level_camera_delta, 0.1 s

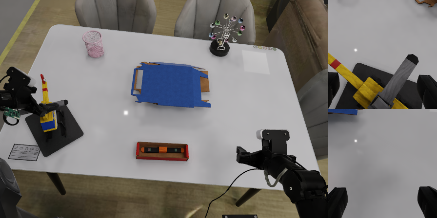R 333 618 231, -1 78 62, 100 0 2, 74. L -346 643 401, 37 74 56, 82 3 -57, 85. Camera 814, 8 86 51, 100 -9 0

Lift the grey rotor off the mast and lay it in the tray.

R500500500500500500501 L506518505499501497501
